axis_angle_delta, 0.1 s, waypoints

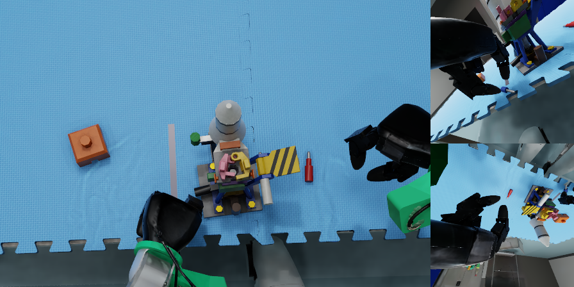R 283 -208 186, -16 33 -93, 66 73 15, 14, tips -2 72 132, -2 94 130, -43 38 56. L 242 86 42, 24 25 -94, -73 69 0, 23, tips 11 -71 132, 9 -98 133, -37 -38 67. Camera 79 29 1040, 29 -2 -96, -7 -100 0

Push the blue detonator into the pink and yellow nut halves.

right position: 0.1 0.0 0.4; rotation: 0.68 -0.65 -0.33 1.0; gripper: 2.1; thumb: 0.0 0.1 0.0; index: 0.0 0.0 0.0; middle: 0.0 0.0 0.0
left position: 0.1 -0.1 -0.1; rotation: -0.37 0.66 -0.65 0.3; gripper: 2.2; thumb: 0.0 -0.1 0.0; index: 0.0 0.2 -0.1; middle: 0.0 0.0 0.0
